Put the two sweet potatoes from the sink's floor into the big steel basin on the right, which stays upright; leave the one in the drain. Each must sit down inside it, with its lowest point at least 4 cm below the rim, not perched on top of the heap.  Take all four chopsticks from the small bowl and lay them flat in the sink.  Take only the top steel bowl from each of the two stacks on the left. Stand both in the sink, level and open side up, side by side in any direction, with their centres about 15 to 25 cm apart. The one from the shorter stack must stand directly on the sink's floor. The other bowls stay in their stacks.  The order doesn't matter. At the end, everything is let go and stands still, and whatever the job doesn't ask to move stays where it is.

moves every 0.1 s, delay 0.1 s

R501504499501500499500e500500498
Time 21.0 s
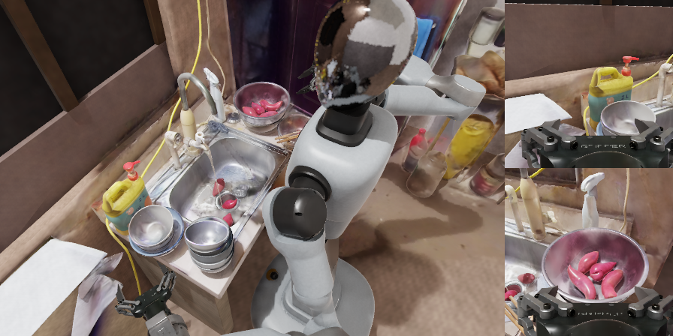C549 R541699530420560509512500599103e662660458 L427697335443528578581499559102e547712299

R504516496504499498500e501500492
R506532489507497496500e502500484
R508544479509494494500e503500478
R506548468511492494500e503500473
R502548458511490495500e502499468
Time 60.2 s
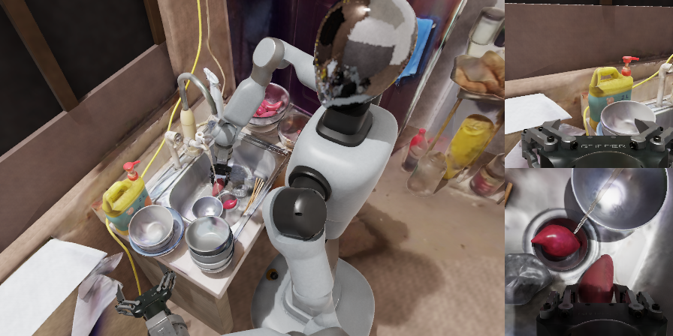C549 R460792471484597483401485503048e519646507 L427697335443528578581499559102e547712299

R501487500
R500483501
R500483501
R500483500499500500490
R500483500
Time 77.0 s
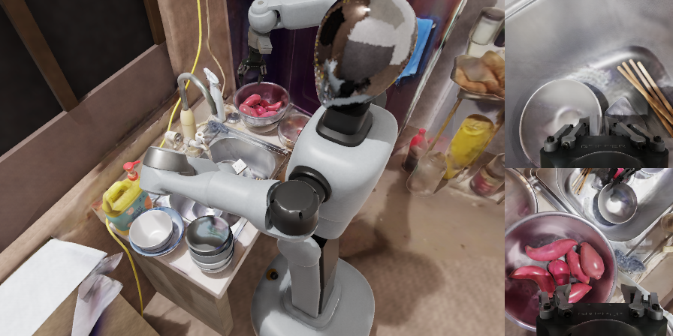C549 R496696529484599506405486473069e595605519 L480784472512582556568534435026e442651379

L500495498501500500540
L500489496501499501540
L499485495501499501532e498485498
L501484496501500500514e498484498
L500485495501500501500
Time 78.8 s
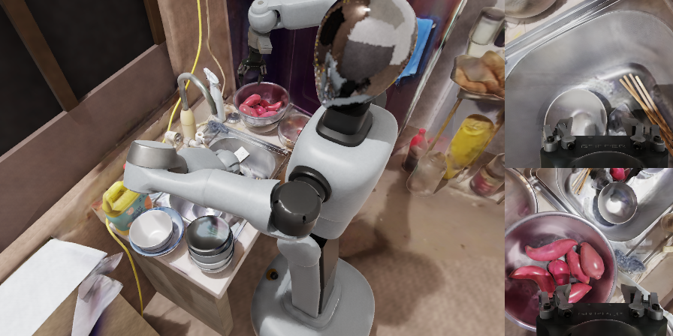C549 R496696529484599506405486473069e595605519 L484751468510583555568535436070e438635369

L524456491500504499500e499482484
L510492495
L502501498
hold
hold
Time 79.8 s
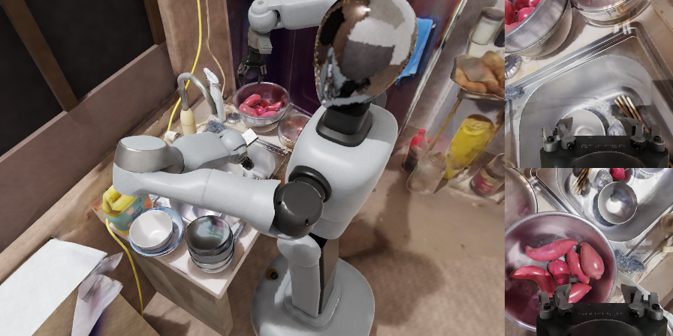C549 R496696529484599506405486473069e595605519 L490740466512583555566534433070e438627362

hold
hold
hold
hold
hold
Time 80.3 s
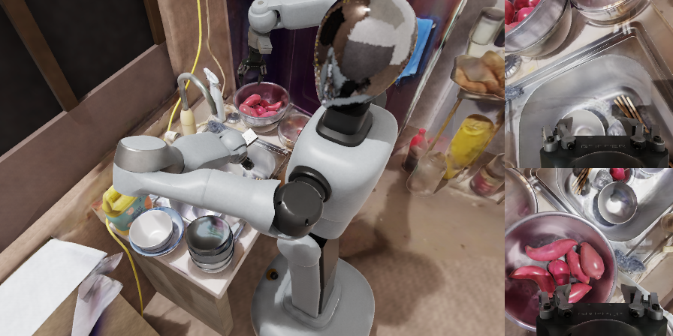C549 R496696529484599506405486473069e595605519 L490740466512583555566534433070e438627362

done
